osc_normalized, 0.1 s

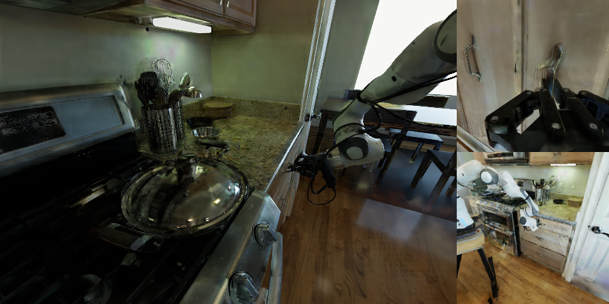R 721 -127 -116, 72 47 -51, 41 30 86, 14. Camera 196 483 358, 79 -42 -46, -47 -88 -1

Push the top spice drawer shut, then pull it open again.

[-0.063, -0.041, -0.001, 0.004, -0.001, 0.002, 1.00]
